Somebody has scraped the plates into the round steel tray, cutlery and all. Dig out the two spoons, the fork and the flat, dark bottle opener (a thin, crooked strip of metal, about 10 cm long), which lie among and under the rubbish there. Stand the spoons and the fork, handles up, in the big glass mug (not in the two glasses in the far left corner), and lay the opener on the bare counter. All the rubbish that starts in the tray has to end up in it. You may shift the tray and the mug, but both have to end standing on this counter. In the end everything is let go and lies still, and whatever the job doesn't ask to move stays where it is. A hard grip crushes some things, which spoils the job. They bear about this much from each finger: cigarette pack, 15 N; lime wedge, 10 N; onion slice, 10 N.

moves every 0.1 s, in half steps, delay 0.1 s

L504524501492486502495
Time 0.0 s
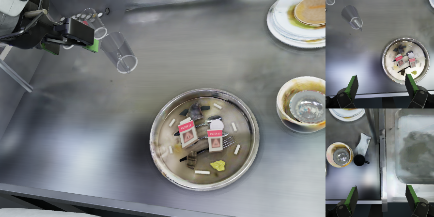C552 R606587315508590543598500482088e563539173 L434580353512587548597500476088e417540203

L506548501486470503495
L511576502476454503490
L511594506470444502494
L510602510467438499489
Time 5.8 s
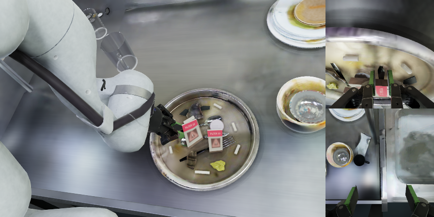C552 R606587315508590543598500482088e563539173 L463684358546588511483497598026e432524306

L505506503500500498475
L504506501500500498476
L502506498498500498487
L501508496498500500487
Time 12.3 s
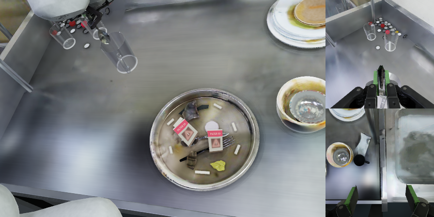C552 R606588315508590543598500482088e563539173 L407607431449559563575496566013e426516289

L516614548501506494490
L524612536501506494490
L525608531501506494490
L524592527501504494490
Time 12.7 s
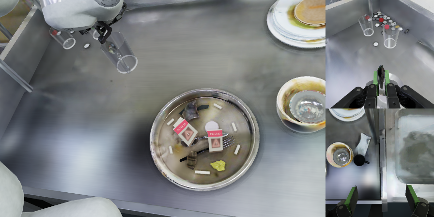C552 R606588315508590543598500482088e563539173 L406624436450559563576496565013e423522302

L524578526501504494490
L524564524503504495490
L523554522
L522534518
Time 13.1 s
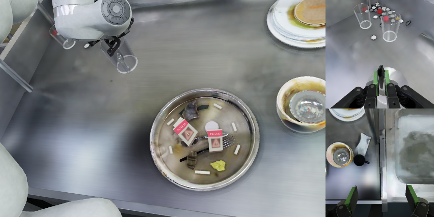C552 R606588315508590543598500482088e563539173 L406636438451560563576495564013e422526309

L521516514
L521502512
L519496510
L518496508
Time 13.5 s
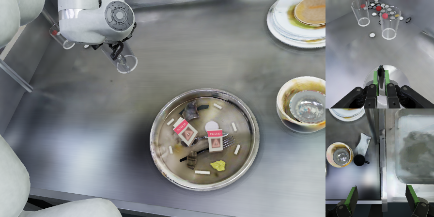C552 R606588315508590543598500482088e563539173 L407640439451560564577494564013e422528312

L520498508
L518500506
L513500503
L507502503
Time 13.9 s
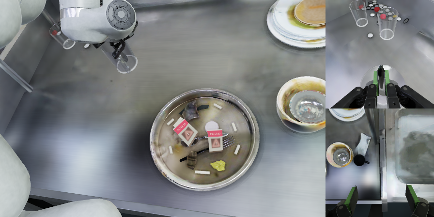C552 R606588315508590543598500482088e563539173 L409639440452559565577493564013e422528312

hold
hold
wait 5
L500500500500500498514
L500500500500500498514
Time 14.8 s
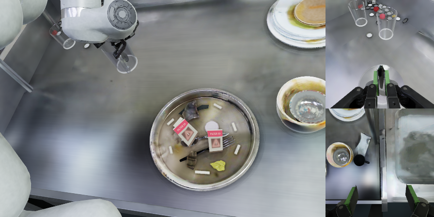C552 R606588315508590543598500482088e563539173 L409640440452559565577493563013e422528312

L500500500500500498514
L500500498498500498507
L509482484
L518462470
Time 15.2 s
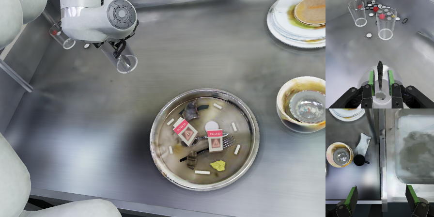C552 R606588315508590543598500482088e563539173 L409639440453560565577493563027e422528312

L523432456493494495500
L529406443488488492500
L533400423481482488500
L535406406478478484500
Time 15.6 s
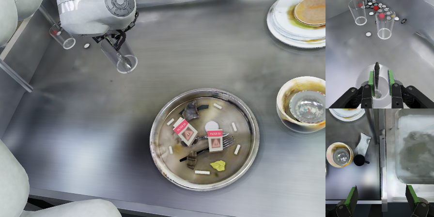C552 R606588315508590543598500482088e563539173 L413633439453563562574490566027e423526308

L534430390474474483500
L533450378471472482500
L545490357466468477500
L554522341465466473500
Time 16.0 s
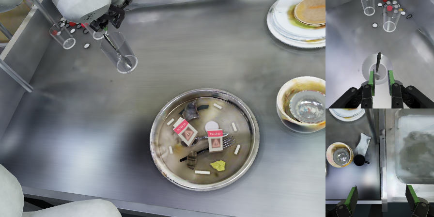C552 R606588315508590543598500482088e563539173 L419622430455575549564488576027e426520298

L564548322465464469500
L572562311464464465500
L574564304465464461500
L574562302466464458500
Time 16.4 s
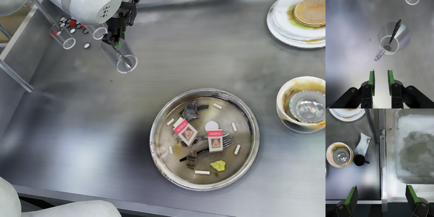C552 R606588315508590543598500482088e563538173 L430629411464589529545490589027e429517291

L574558302470464457495
L573558300472464457495
L574556302476466456495
L575556306482466455500
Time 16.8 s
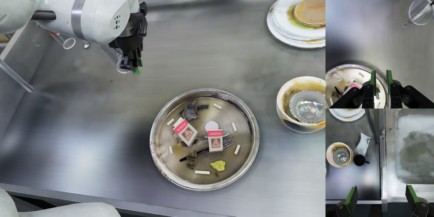C552 R606588315508590543598500482088e563538173 L442640388483598510523494597023e431514283

L569554317486468456500
L563552327491470457500
L552550343494474460500
L547548359496476462500
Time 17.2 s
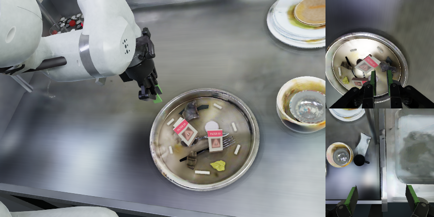C552 R606588315508590543598500482088e563538173 L455650366507600501504499600023e432513274

L542546372499478465500
L540546381499478467500
L532544401500482471500
L527542416500486473500
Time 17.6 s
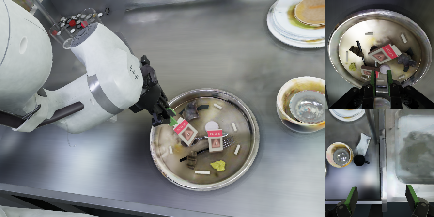C552 R606588315508590543598500482088e563538173 L463658351525597502490501599023e432512271

L522542432501488475500
L521548438501488477500
L519556447502488479500
L518562451500488482500
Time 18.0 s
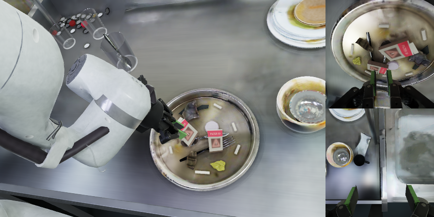C552 R606588315508590543598500482088e563538173 L468663344538592507481501598023e432513272

L514564460501490484500
L514562472501490484500
L513546485499494488500
L514530491498498492500
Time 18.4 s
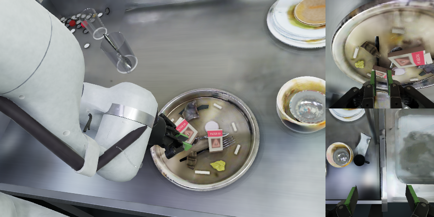C552 R606588315508590543598500482088e563538173 L469671339544589510474502597023e435514280

L515514493499500494500
L515506493501502494500
L512502489503502493500
L511502485503502493500
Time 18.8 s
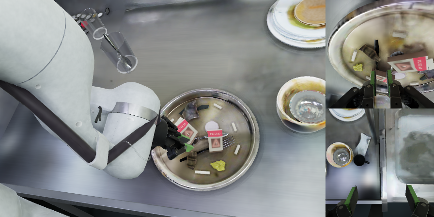C552 R606588315508590543598500482088e563538173 L469673340545589510474503596023e437515285

L509502486501502494500
L505502487
L501502487
L498502490
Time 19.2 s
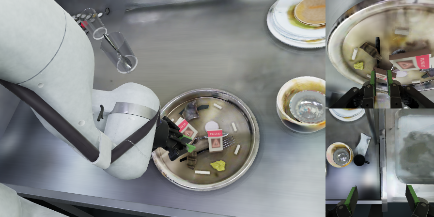C552 R606588315508590543598500482088e563538173 L471673339547588510474502597023e437515285

L498500492
L499498494
hold
hold
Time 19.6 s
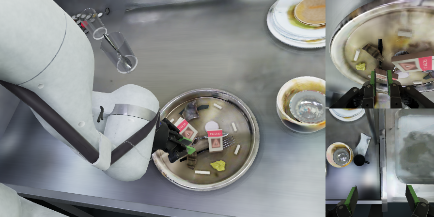C552 R606588315508590543598500482088e563538173 L470674338547588510475503597023e437515285

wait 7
L513512503500502500500
L528528506500506500500
L537546508
L539566512
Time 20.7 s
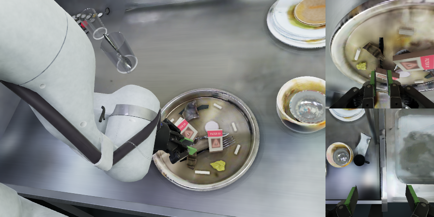C552 R606588315508590543598500482088e563538173 L472674338548587510476502597023e437516286

L538576514
L534580513495502505500
L523568513495502505500
L515556511
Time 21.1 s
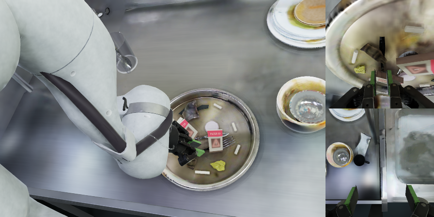C552 R606588315508590543598500482088e563538173 L477680338549587510477502597023e441519293

L508540510
L504528509
L504522507
L504520507
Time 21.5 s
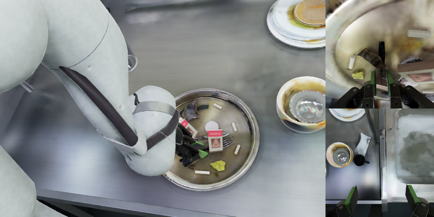C552 R606588315508590543598500482088e563538173 L478683339548587509477502597023e444521298

L504520507498500502478
L501520506498500502478
L501518504498500502479
L498512502498500502493
